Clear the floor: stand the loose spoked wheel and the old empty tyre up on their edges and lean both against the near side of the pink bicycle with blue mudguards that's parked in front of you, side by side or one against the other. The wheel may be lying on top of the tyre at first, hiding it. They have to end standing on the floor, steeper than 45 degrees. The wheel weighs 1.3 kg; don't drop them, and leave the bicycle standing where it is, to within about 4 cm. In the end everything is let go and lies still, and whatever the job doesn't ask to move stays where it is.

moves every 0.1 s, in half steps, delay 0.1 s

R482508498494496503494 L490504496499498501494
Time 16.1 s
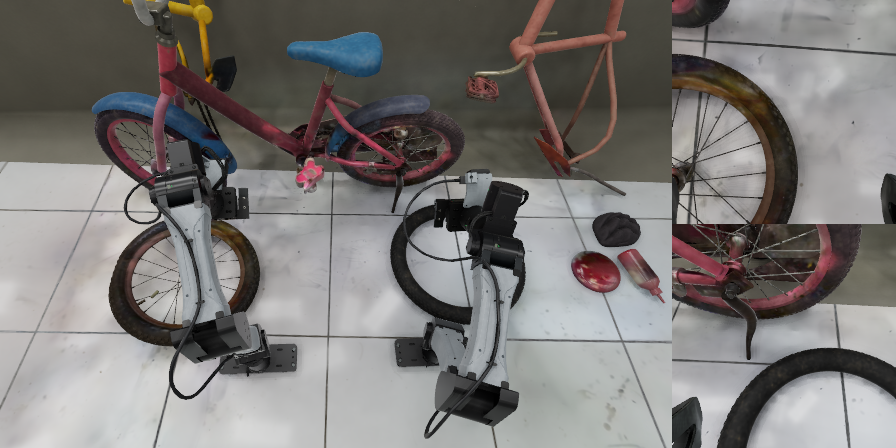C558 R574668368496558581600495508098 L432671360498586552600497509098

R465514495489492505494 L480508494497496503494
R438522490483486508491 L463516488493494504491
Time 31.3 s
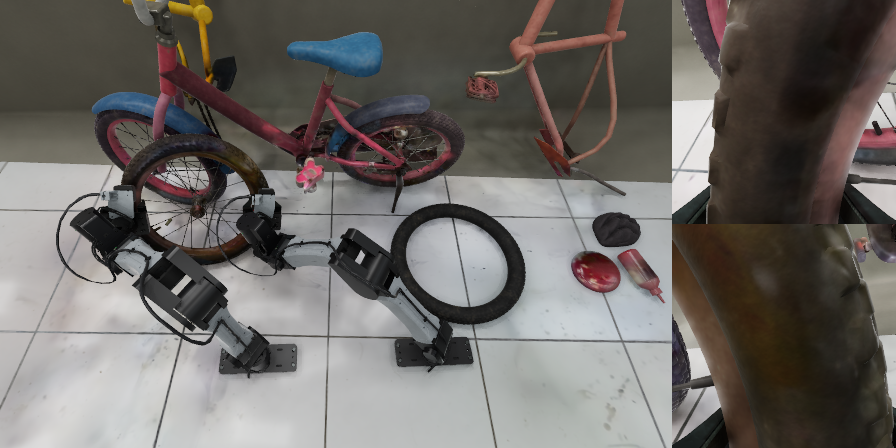C558 R447708397482523596598515515062 L360694380474529592596519521056

R503496477500500500524 L510496482499504501529
R504496458 L539494471498520507500
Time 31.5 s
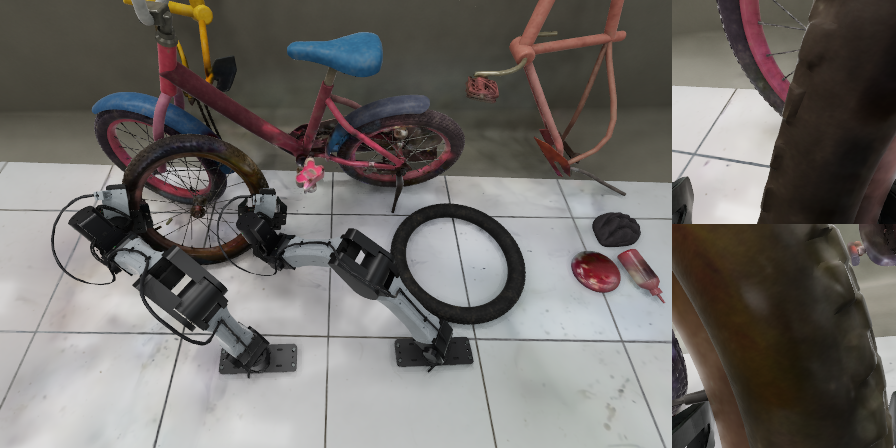C558 R448708397484523596598516512086 L357693378467530590594515530085

R517496428496494493500 L560486447496524507500
R530492404493490490500 L578480422494524508500
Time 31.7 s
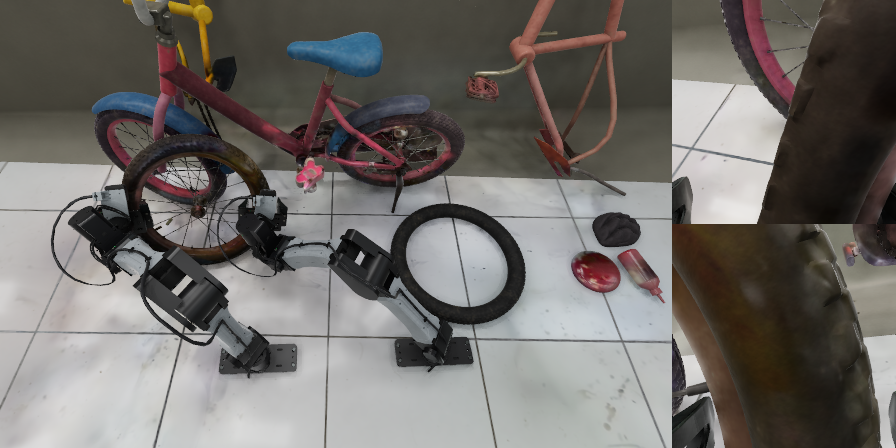C558 R449709393485523596598514512086 L358693376467532589594513531085

R557484403489488483500 L606488417486524503500
R581486411486488474500 L625504422479524498500
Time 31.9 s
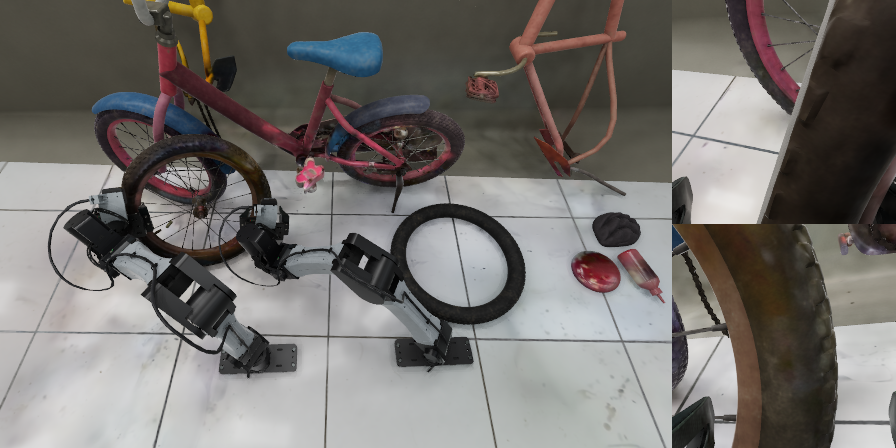C558 R452708385483526595598511514086 L362689368466535587594510532085

R602500427482486467500 L643528438470524490500
R612514434479484461500 L651560452464526482500
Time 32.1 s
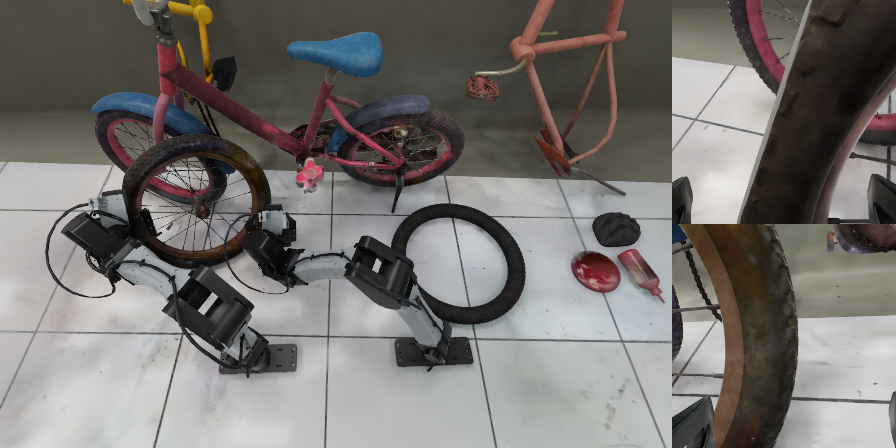C558 R461706379485531594599503515086 L371684362466541585594508534085

R617524437474482458500 L658580459458524477500
R623530440471478456500 L666584465457526472500
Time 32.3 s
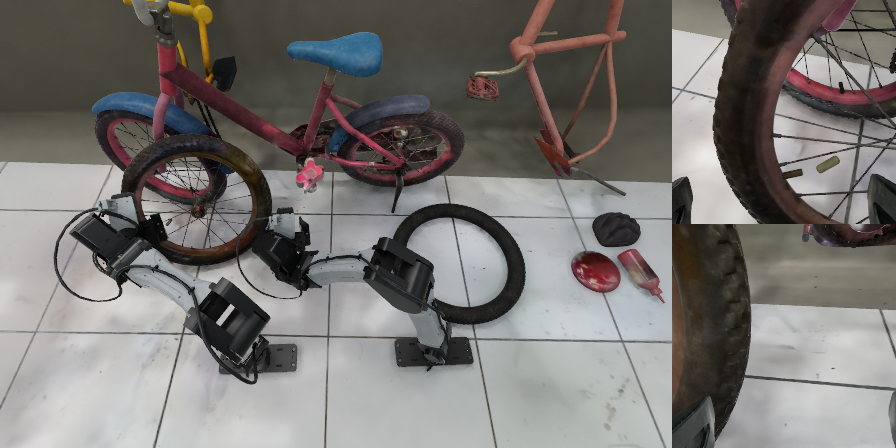C558 R471707375488538592598492517086 L381686358469552579594503535085

R630532444468478456500 L670582464455524471500
R637536449465478456500 L669582465455522468500
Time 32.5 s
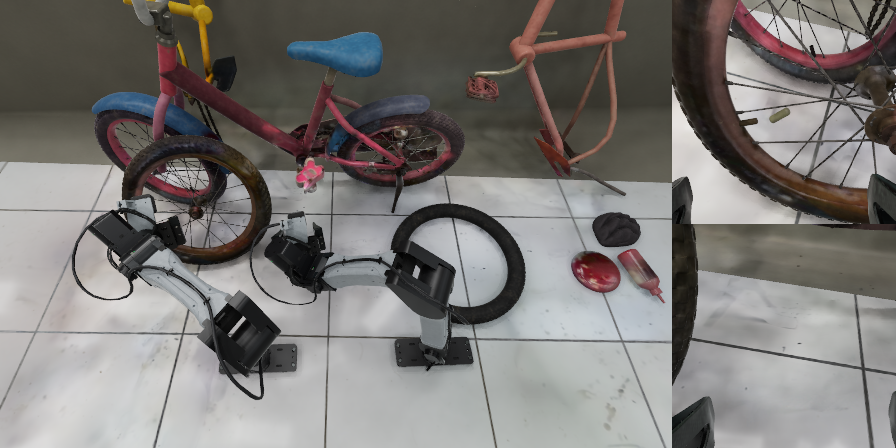C558 R478707371489544589597485520086 L391688355473561575594500534085

R644540456461482457500 L668580466454522469500
R644542459460484458500 L665578466454522469500
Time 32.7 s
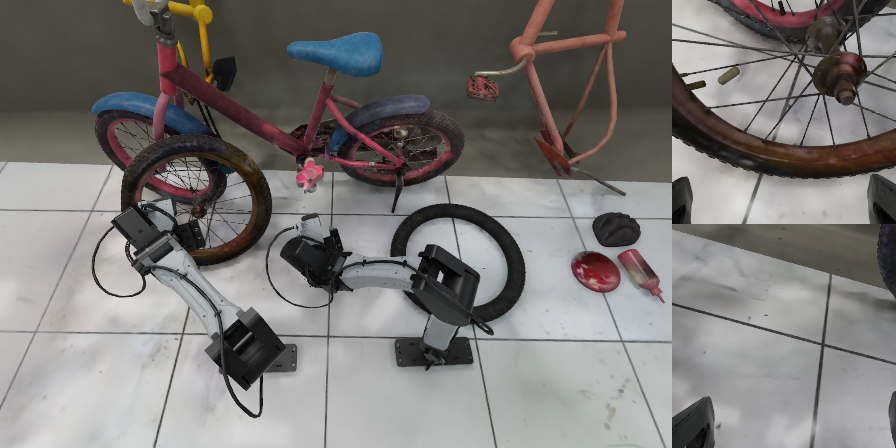C558 R493708368494554584593473524086 L407691352481574565594495534085

R644544464457486464500 L663574468457524472500
R643544467452490468500 L660568468458524474500
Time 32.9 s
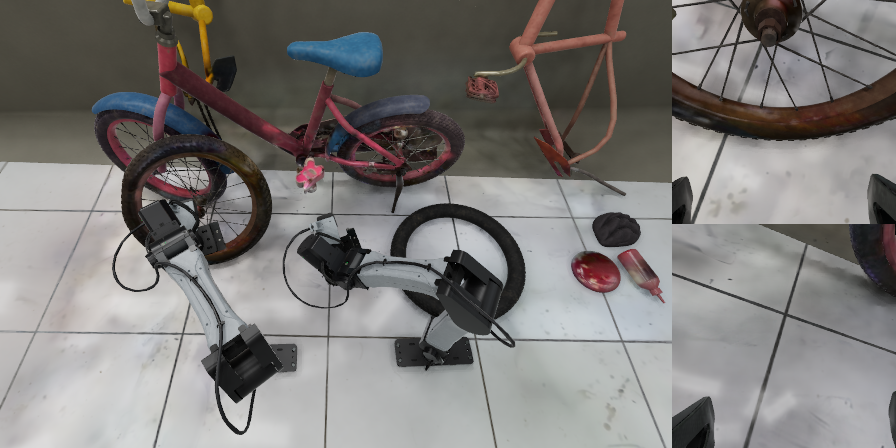C558 R502708367499560580591467526086 L416694350485580558594493533085

R642544472450494474500 L655566467459526478500
R636544474449496479500 L651564466461528479500
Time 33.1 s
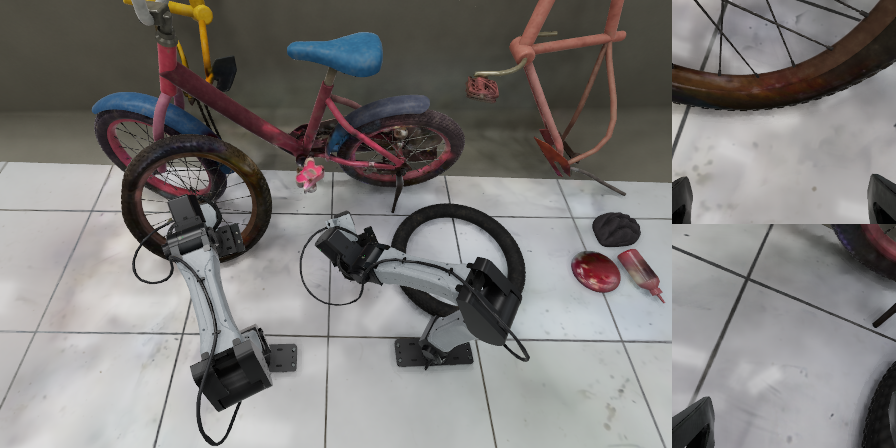C558 R518709367508570571588462528086 L431697349492587548595491531085

R633544477447500485500 L646562467462532484500
R631544477446502488500 L645564466461534485500
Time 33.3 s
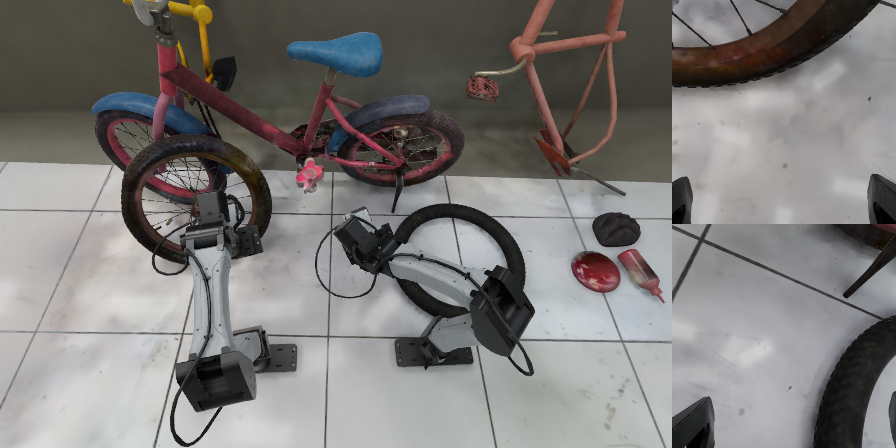C558 R528710368513575564588461528086 L439698348495589544596491528085

R629540481445504495500 L646566467459536489500
R625528485448506500500 L646566467459536492500
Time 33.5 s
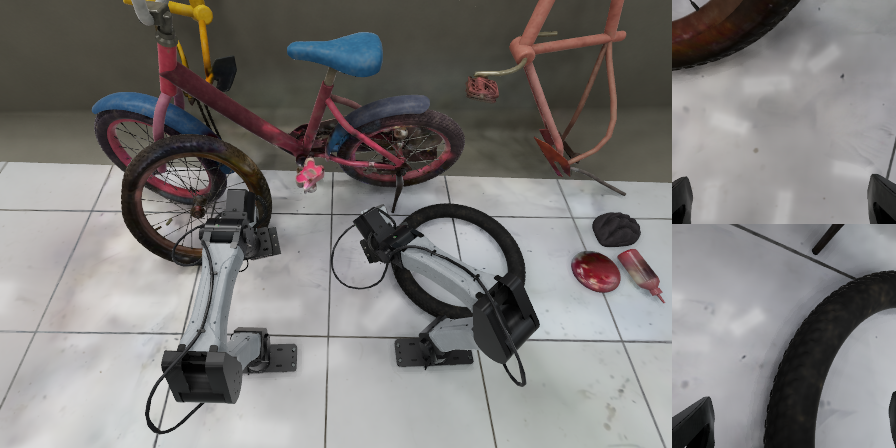C558 R544713368523584549588461526086 L453701348499593537597492522085

R622516494453508509500 L648564466460538496500
R616512499457506513500 L645564466462536498500
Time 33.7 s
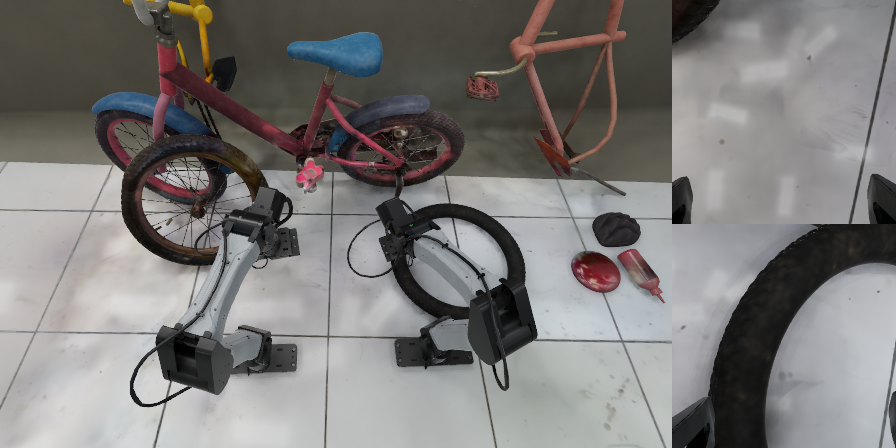C558 R557713368527589537590463522086 L465703349501595532598493516085

R617516498459504515500 L643562467465536501500
R617518495461502518500 L642562469466534502500
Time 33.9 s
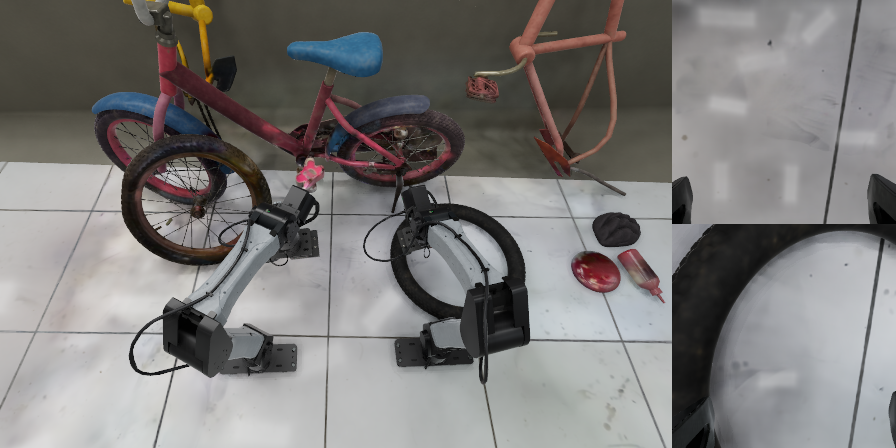C558 R567714369528592528592466518086 L473704349502596529599495512085

R616514494470500521500 L643562473472530502500
R615514492477498525500 L642560477474528502500
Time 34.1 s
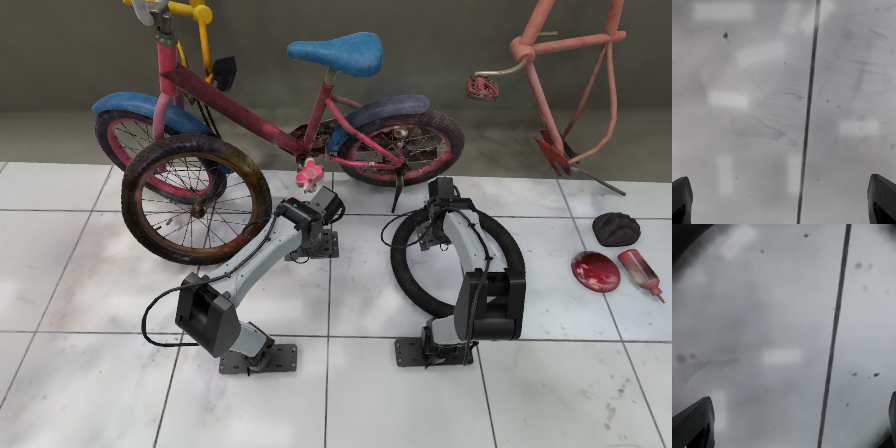C558 R580714370528594517594469514086 L486706350502597526600496508085

R615514489484494527500 L639560480476522504500
R613514488490490530500 L639562483479520507500
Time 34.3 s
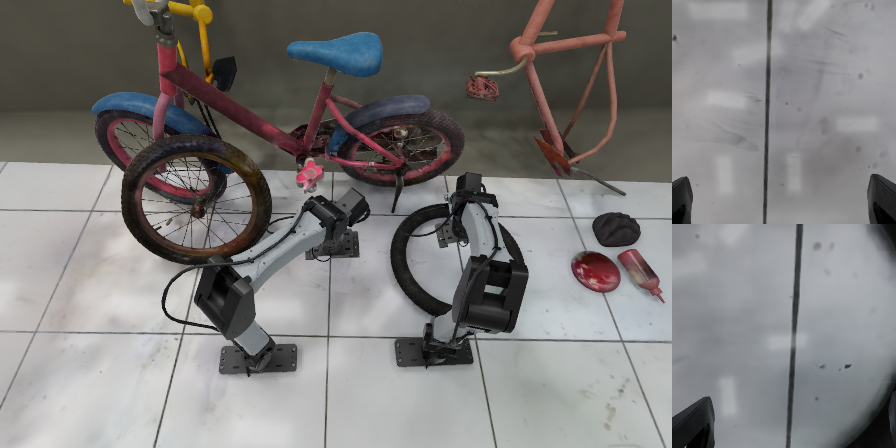C558 R596715370525596510596474508086 L501708352502597525600496506085

R612516487495488532500 L636566486481516507500
R608516488501484533500 L635568487484514507500
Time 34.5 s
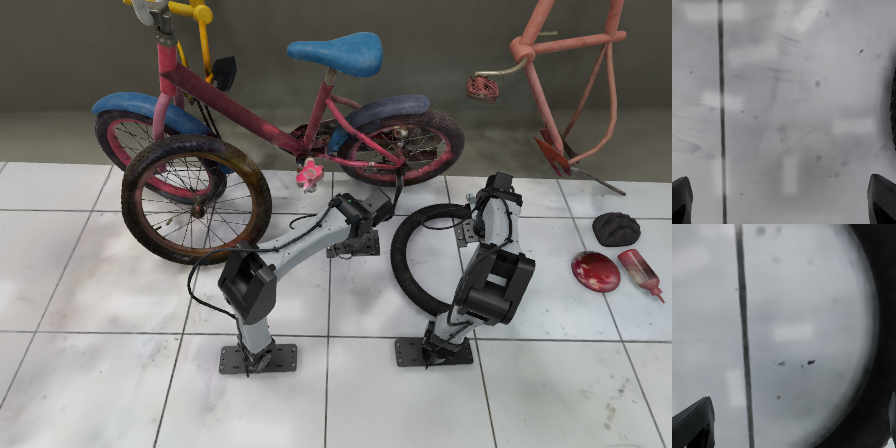C558 R609716368521598506598479505086 L514710354502596526600496507085

R599520491506482533500 L623570490486510508500
R589522492509480533500 L613574488486510511500
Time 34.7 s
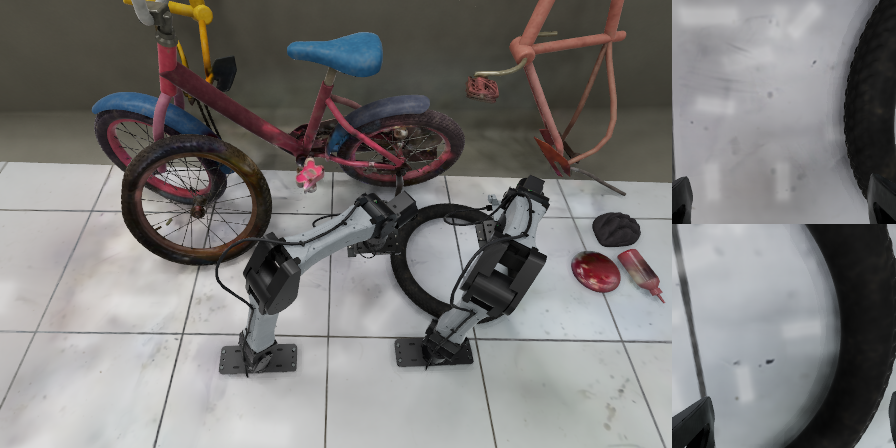C558 R619716367517598506598483504086 L524712356502596529599495509085

R567526497514480531500 L587578486483510514500
R549528502515480527500 L567582483483512514500
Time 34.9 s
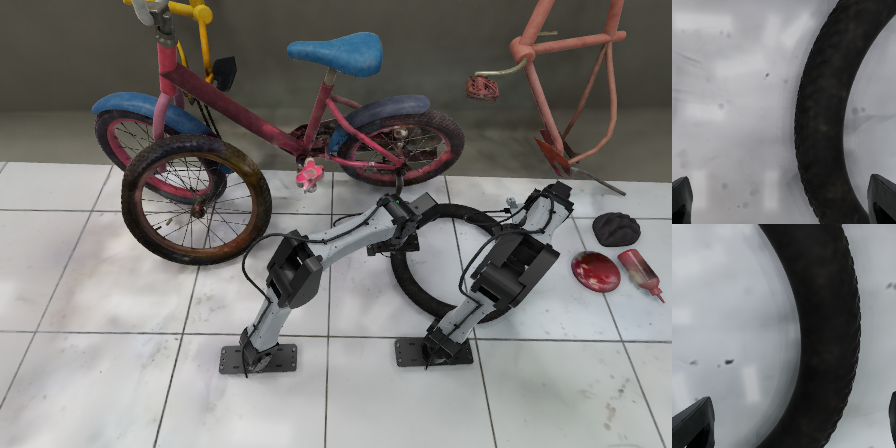C558 R629718365512599507599488504086 L536714359502595532599493513085

R521530507515482524500 L539584479481514515500
R505530511514484520500 L520584475480518517500
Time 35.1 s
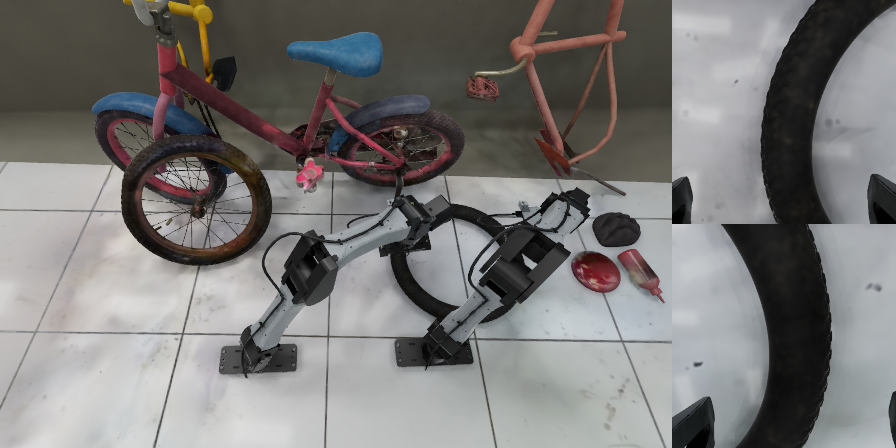C558 R636721364507599509600493505086 L544717361502594534598492518085

R490522513511486517500 L502574468477522517500
R486512514511488514500 L491566462474526516500
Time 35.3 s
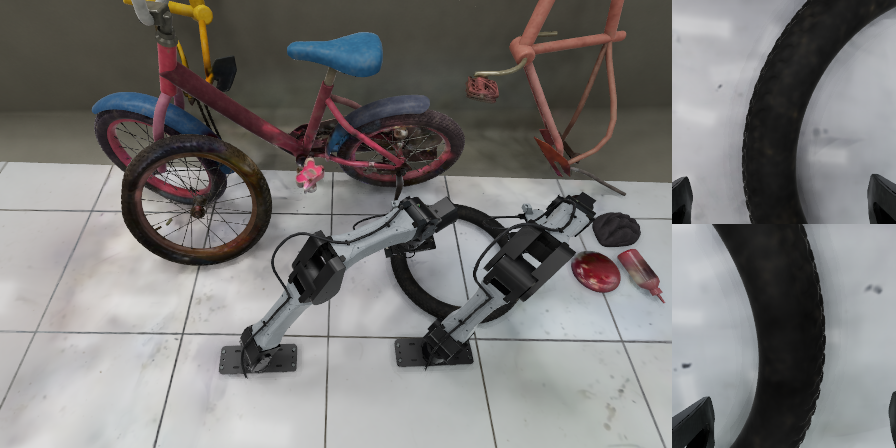C558 R637723364504599510600495507086 L545719362500594535598492520085

R483504514511490512500 L485558459474528516500
R484502512511492512500 L487556457474530516500
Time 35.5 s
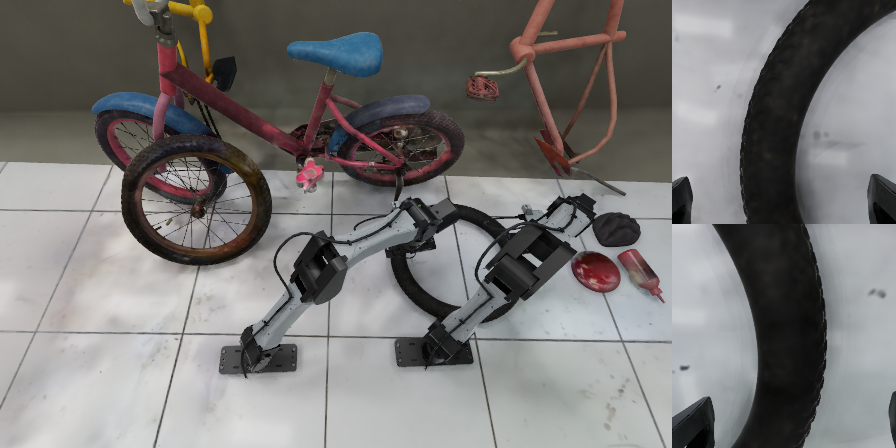C558 R637723365504599510600496508086 L545720362500594535598492520085

R483504511508492511500 L487556457474530516500
R484504510508492511500 L487556457474530516500
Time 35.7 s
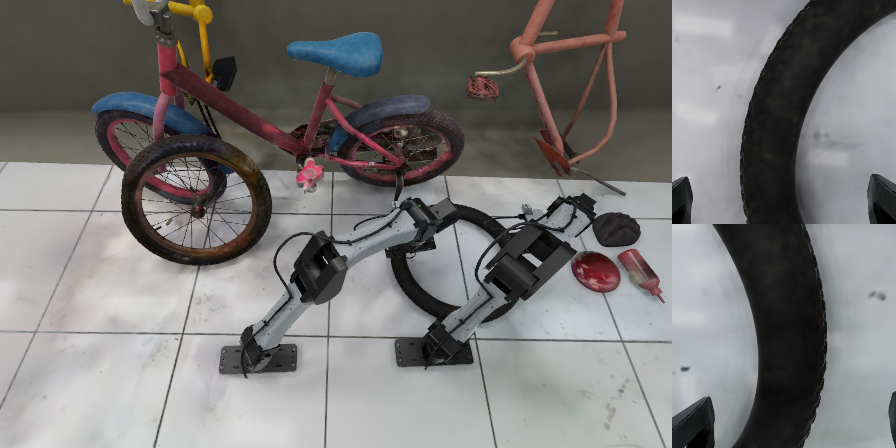C558 R637723365503599511600496509086 L545720362500594535598492521085

R486504508507494510500 L488554459476530515500
R487502504505496509500 L491550462477528514500
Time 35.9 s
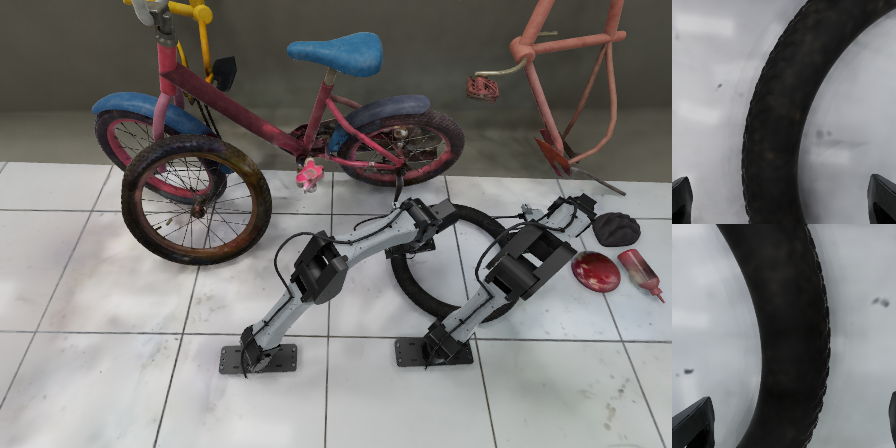C558 R636724366501599513599498510086 L544722361498595532598496518085

R490502501503498506500 L496532470483524508500
R492502500 L502514482489518503500
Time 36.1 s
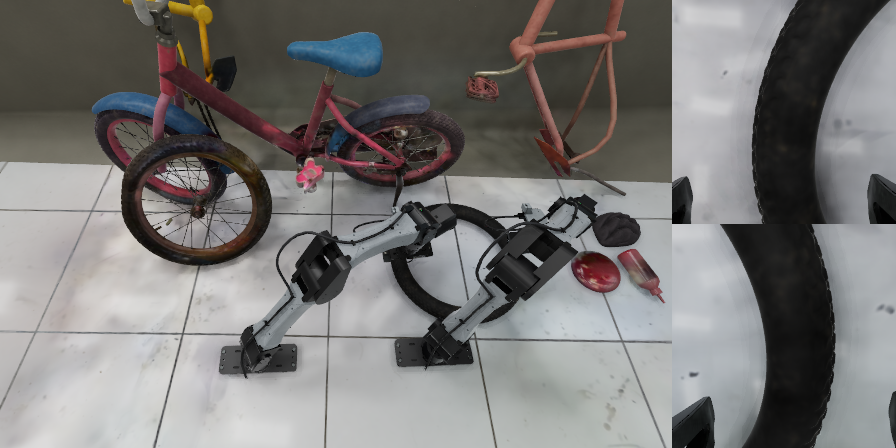C558 R636724366499599515599499511086 L543726358496596528599500514085

R494502497 L502502490493514501500
R497502497 L501498496497510500500
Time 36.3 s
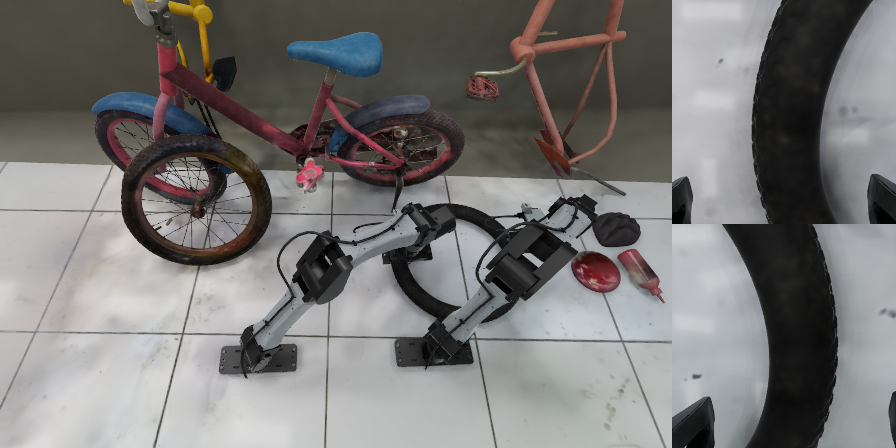C558 R636724367499599516599499511086 L544726357497597525599500511085

hold
L500498503
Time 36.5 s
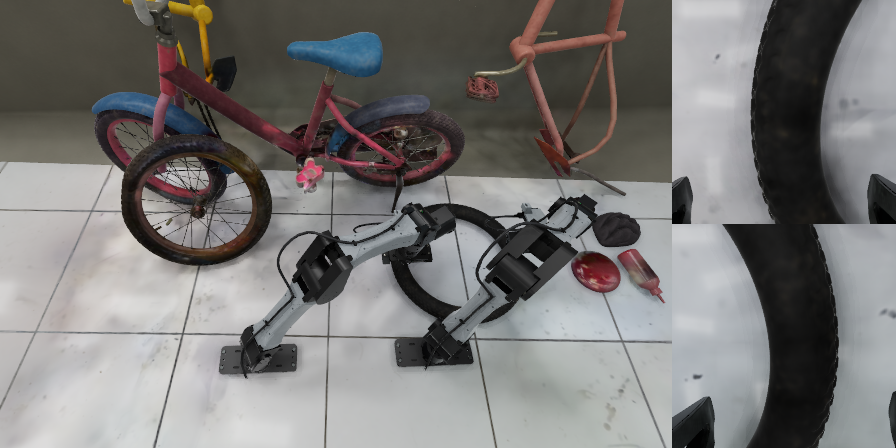C558 R636724367499599516599499511086 L544726357497597524600501508085

L497498503
L497496503
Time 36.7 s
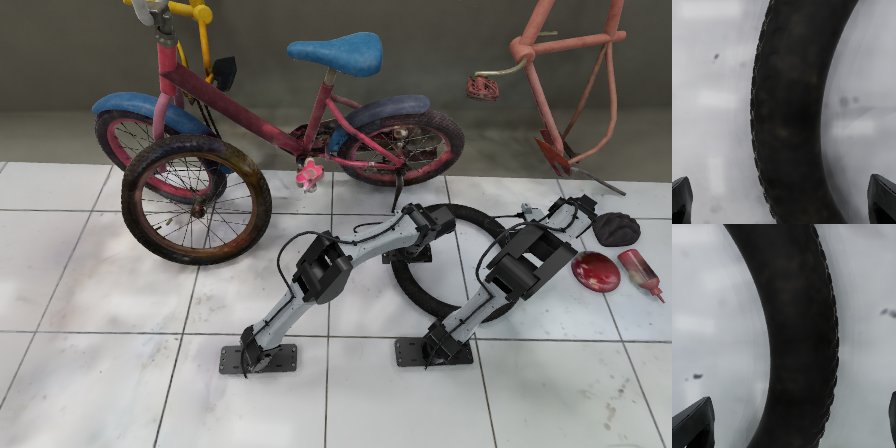C558 R636724367499599516599500511086 L543726357497597524600501507085

L500496503
L500494503
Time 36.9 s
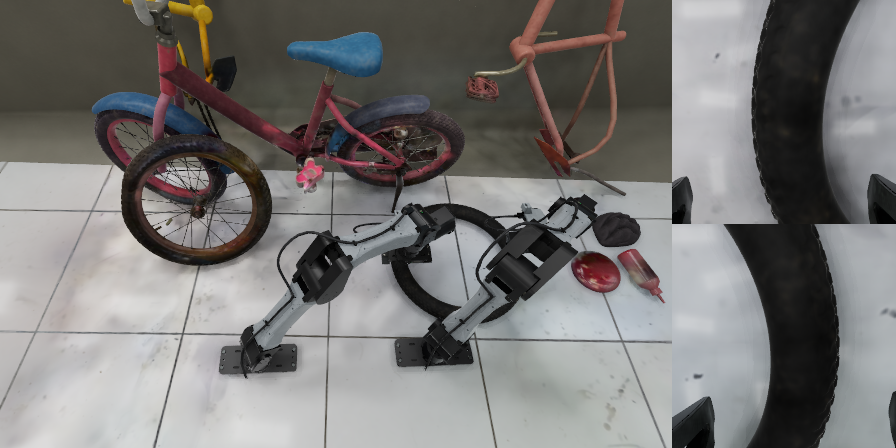C558 R636724367499599515599500511086 L543727357497597524600501507085

L500494503
L500494503
L500494503
R504524504 L503518509
R507548510 L507540516
R505574514 L507566521501496499500
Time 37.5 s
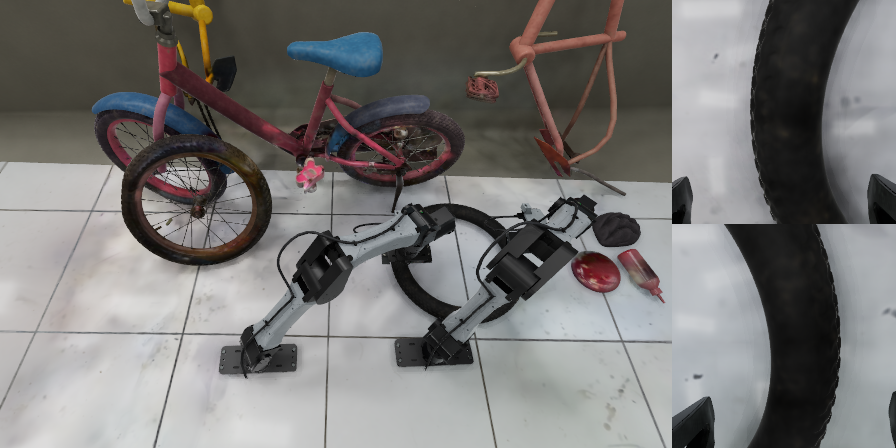C558 R637726368499599516599499511086 L544728357498597525600500507085

R498592510 L502586523
R490584504496500504500 L495590518497498506500
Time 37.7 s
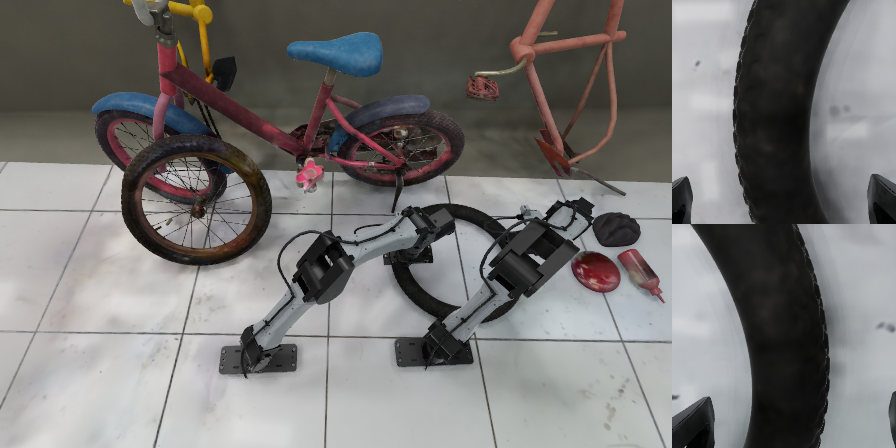C558 R638732369500599516599498511086 L546732359501597526600497507085

R486568503 L488580517497498508500
R486542503 L491552514
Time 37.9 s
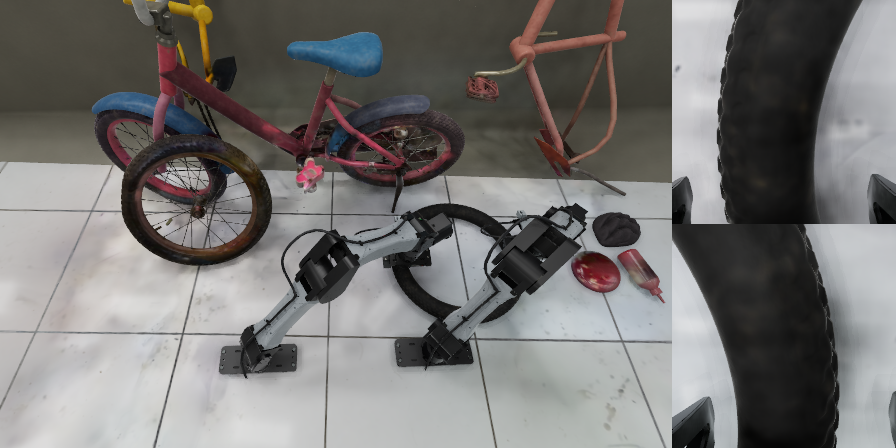C558 R638737369499599516599499511086 L546738359499597525600499508085

R487528501 L494534511
R489518500499500501496 L494524511
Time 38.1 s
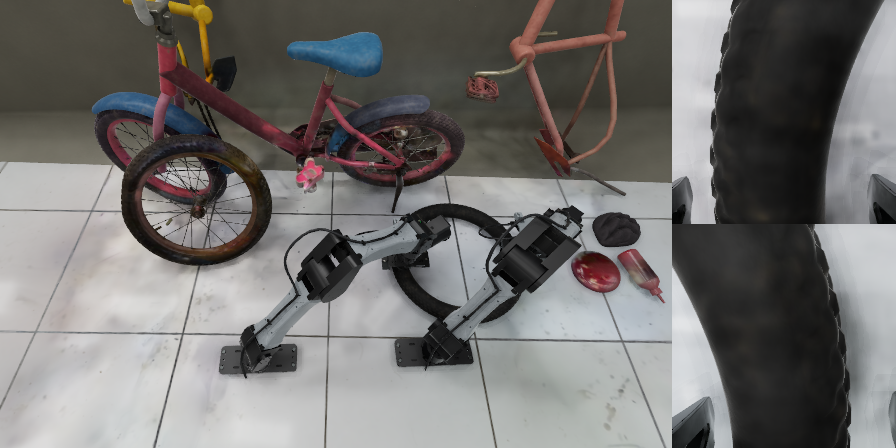C558 R638739369499599515599500511086 L545740359498597525600500508085

R489514500 L493522510
R487514498 L493520510
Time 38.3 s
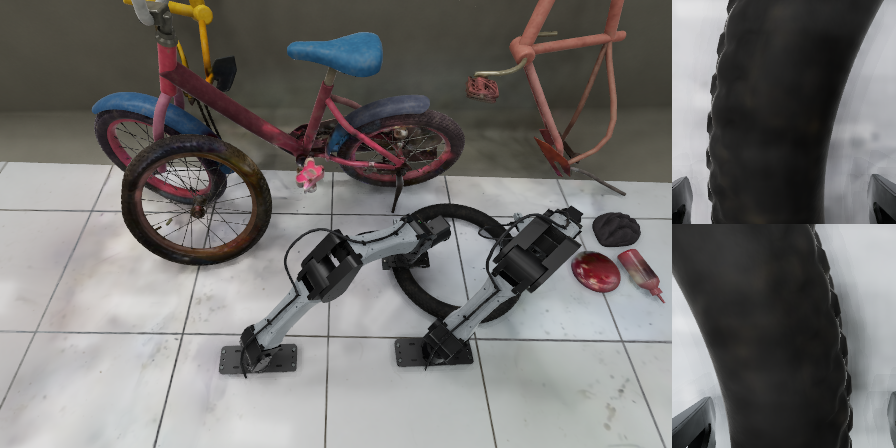C558 R638740369499599516599499511083 L545741359498597525600500508085

R487514498 L494518511
R487514498 L496518510
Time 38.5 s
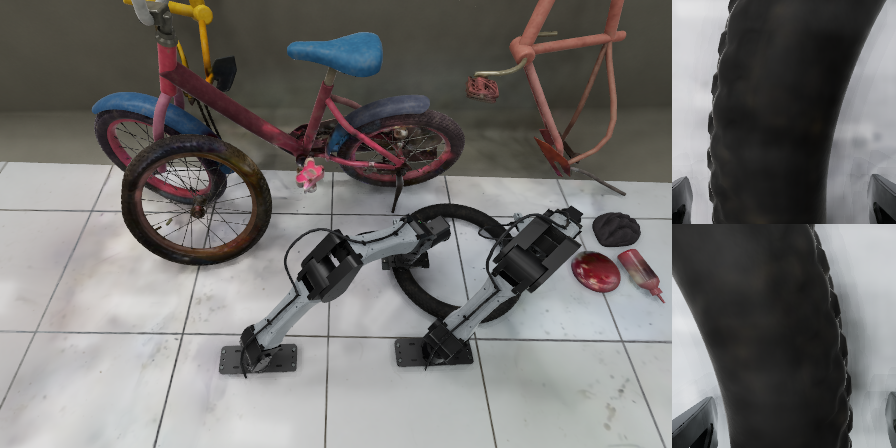C558 R638740369499599515599499511083 L545741360498597525600500508085

R492510500 L494518508
R496504501499500501460 L496512504501500501460
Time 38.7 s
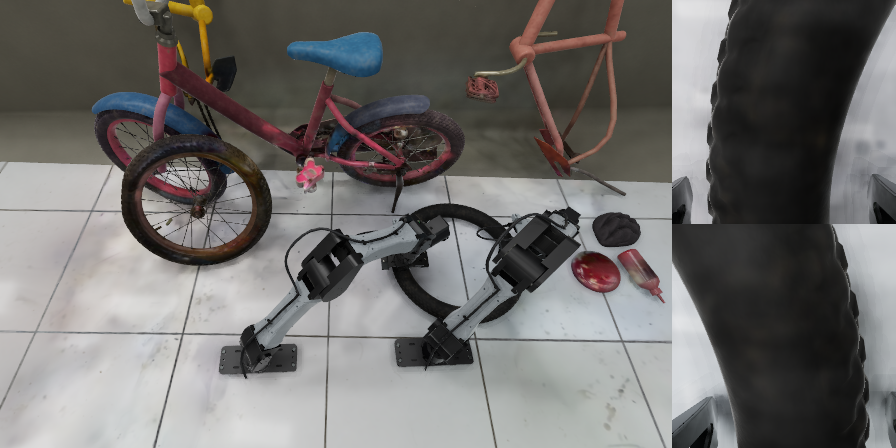C558 R637741369498599515599500511083 L545742360498597525600500508085

R497502500500502500460 L497504503500500500460
R499502499500500500460 L499500501500500500460
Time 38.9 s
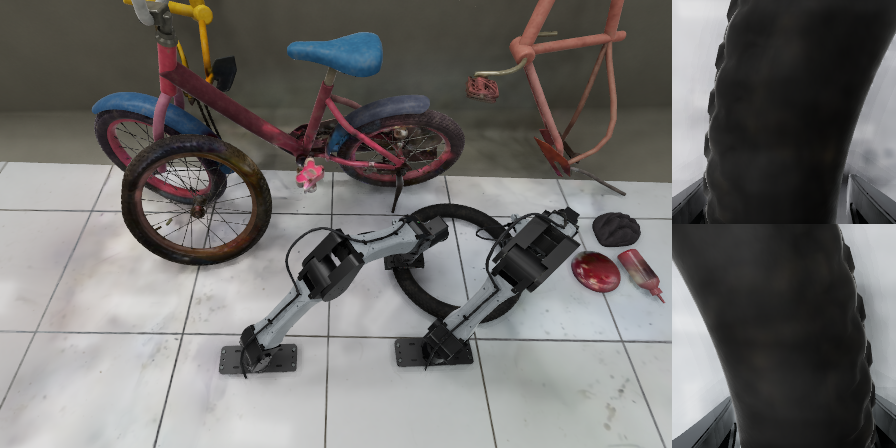C558 R636741369497599515599501511050 L545743361498597525600500508051

R501500499499500499460 L497498500501500501460
R501500499499500499460 L497498500500500500460
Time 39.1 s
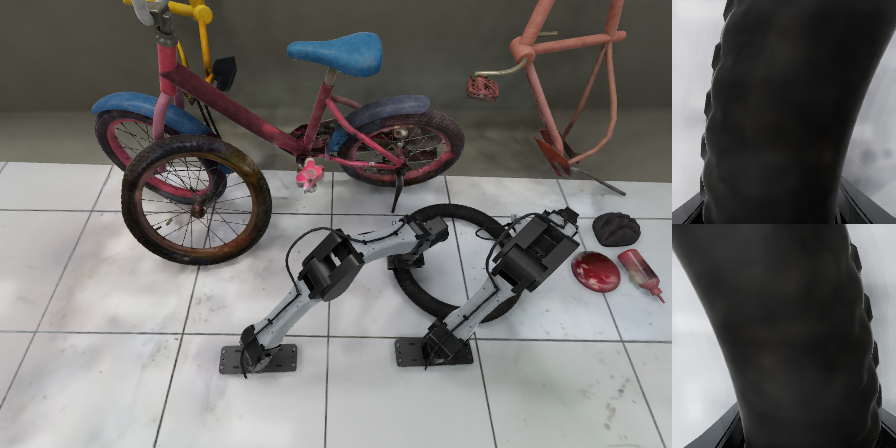C558 R636741369497599515599501511049 L545743361498597525600500508050

R501500499499500499460 L497498500500500500460
hold
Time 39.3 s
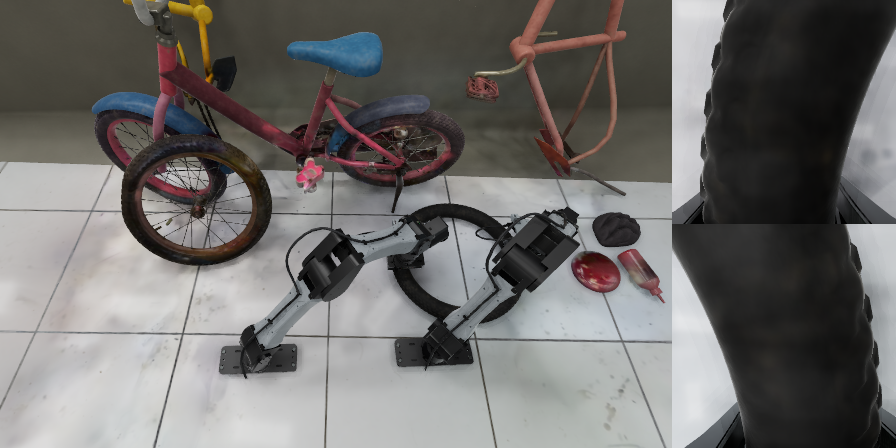C558 R636741369497599515599501511049 L545743361498597525600500508050

R501488499 L497486500
R501476499 L497474500
R503456500 L500454503
R506438503 L500434503
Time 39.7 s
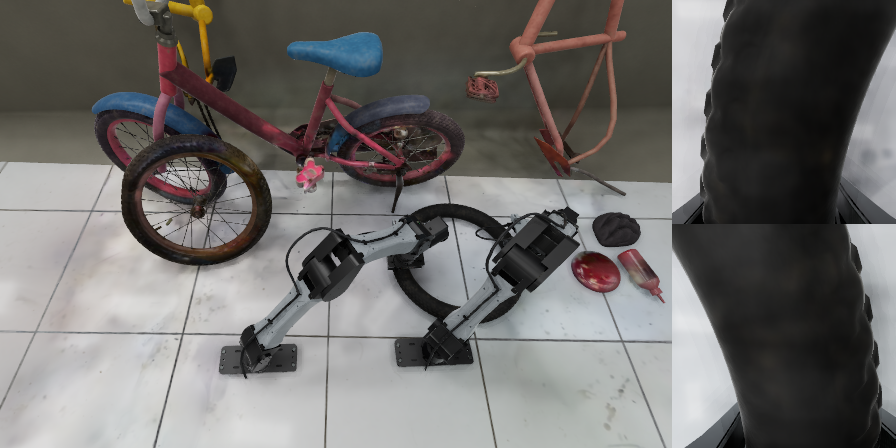C558 R636741369497599514599501511049 L545743360497597524600501508050

R508430506 L503432506
R515426513507500493490 L508434511507500496490
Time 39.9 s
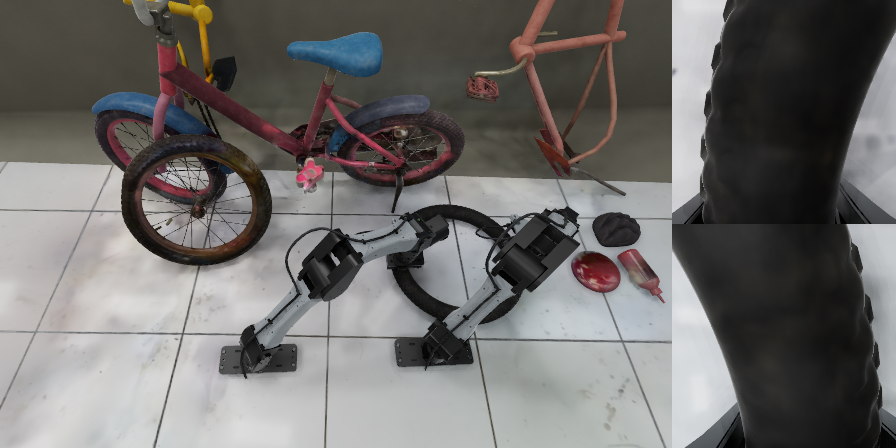C558 R635741368495599511599503511049 L544741359496598521600502508050

R517432520511500492490 L511444517511498495490
R518436522513500490490 L512452519511498495490
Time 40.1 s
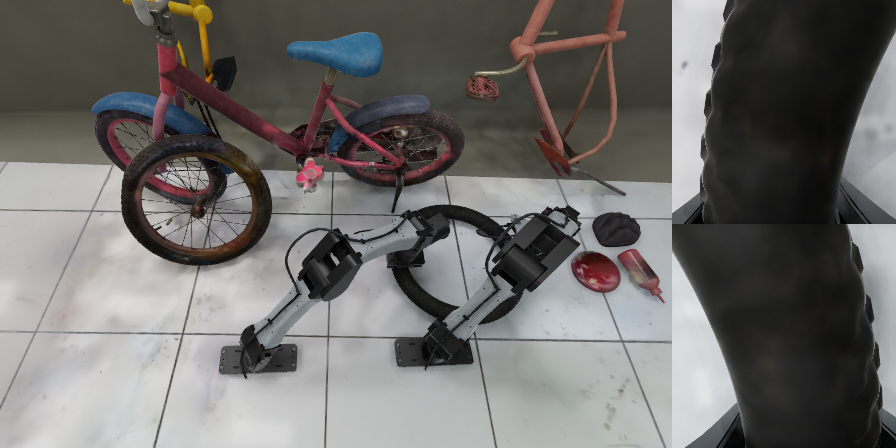C558 R635739367494599509599505511048 L543738359495598520600504508050

R518440522514500489490 L512456519511498492490
R519440520514500489490 L514458517511500492490
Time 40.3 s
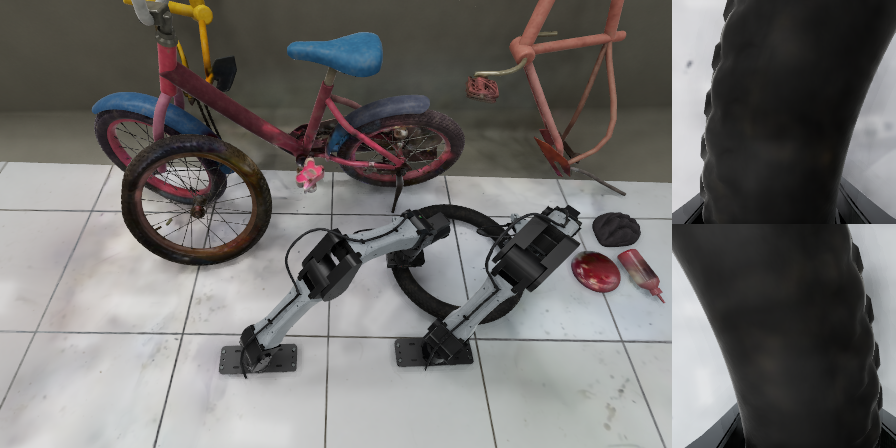C558 R635739367494599509599505511048 L543738359495598520600504508050

R519440520513500490490 L514460517511500492490
R519440520513500490490 L511460517510500493490
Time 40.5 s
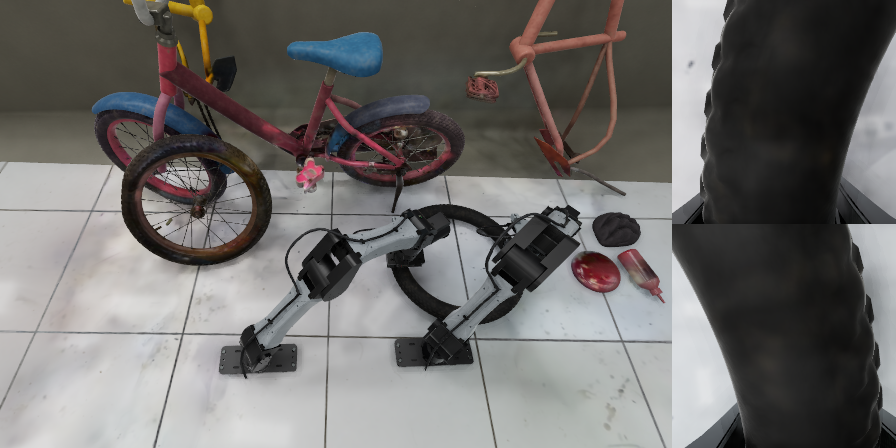C558 R635739367494599509599505511048 L543738359495598520600504508050

R519444520513500490490 L511462514510498493490
R512460516511500492490 L508470511509498495490
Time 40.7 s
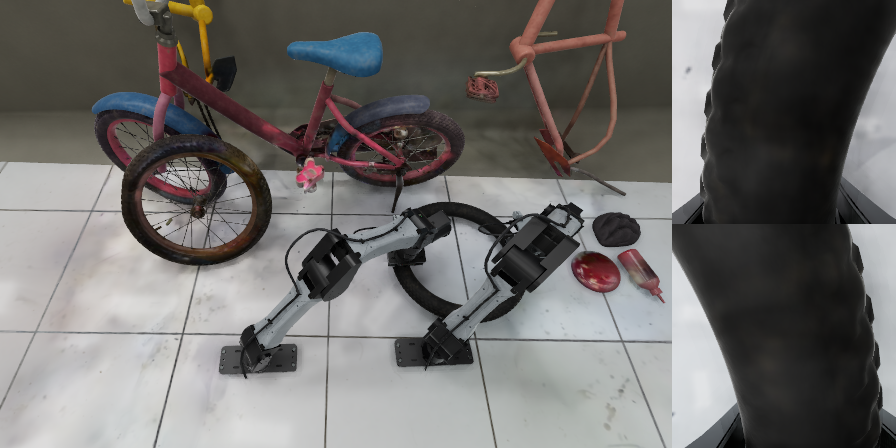C558 R636735369497599512599502511048 L545736360497597522600501508050

R507478507506500494490 L503478506506500497490
R504494501 L501486501
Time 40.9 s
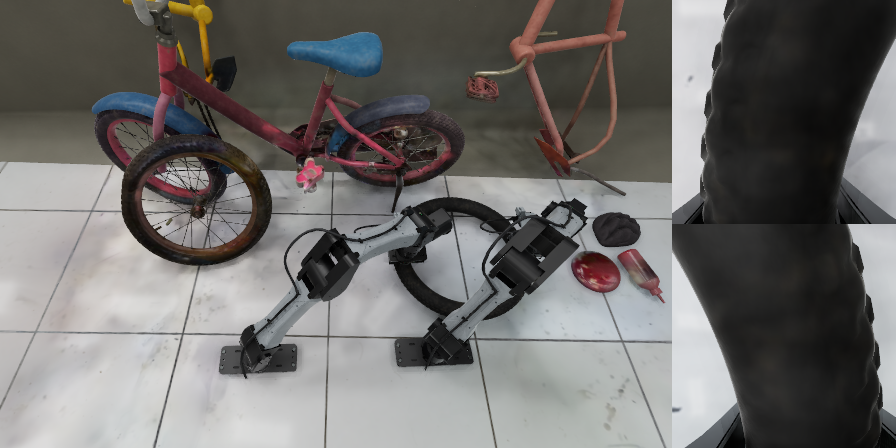C558 R636732369498599515599501511048 L545735361497597524600501509050

R504500499 L503492500
R504502499 L501492499
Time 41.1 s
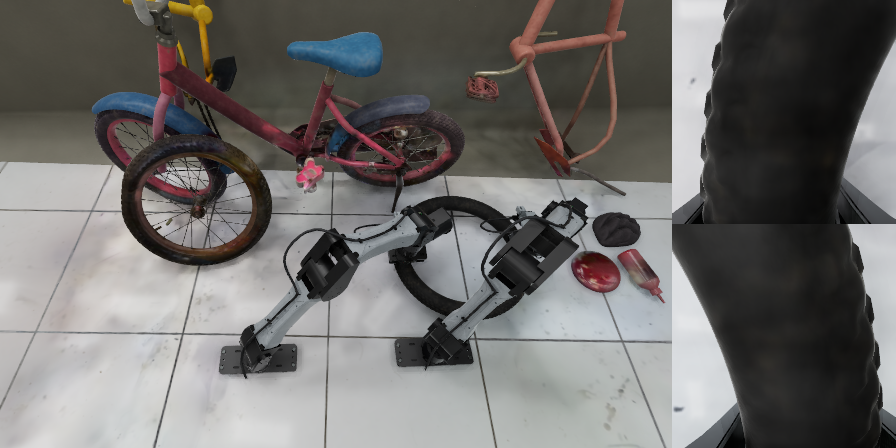C558 R636732370497599515599501511048 L545734361497597525600501509050

R504502499 L501492499
R504502499 L501492499
R504502499 L501492499
L501494499
L501494499
L501494499
L501494499
L501496499
L501496499
L501496499
L501496499
hold
L501496499
hold
